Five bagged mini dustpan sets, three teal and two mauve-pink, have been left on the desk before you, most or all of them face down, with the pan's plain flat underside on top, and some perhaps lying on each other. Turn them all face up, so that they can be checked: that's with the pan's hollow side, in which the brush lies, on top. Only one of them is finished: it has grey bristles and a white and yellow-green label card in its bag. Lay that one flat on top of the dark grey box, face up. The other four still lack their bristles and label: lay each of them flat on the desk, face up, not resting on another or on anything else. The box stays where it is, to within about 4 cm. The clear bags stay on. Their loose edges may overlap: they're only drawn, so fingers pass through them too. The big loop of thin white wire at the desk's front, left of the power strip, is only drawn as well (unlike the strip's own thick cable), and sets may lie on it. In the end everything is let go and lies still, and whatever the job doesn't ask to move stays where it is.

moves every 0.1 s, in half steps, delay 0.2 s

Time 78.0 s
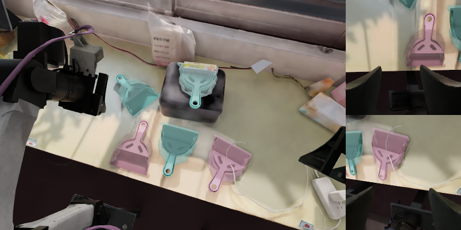C565 R586616275486583554588535468081 L447617314513588546596500473056

hold
hold
hold
hold
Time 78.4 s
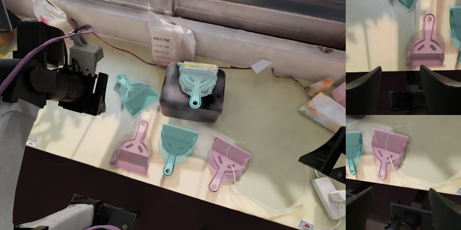C565 R586616275486583554588535468081 L447617314513588546596500473056

hold
hold
hold
hold
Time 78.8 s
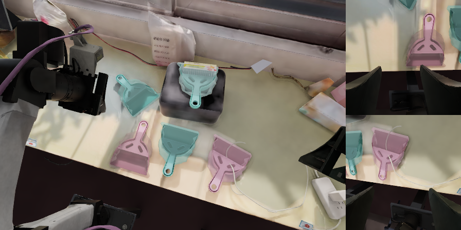C565 R586616275486583554588535468081 L447617314513588546596499473056

done
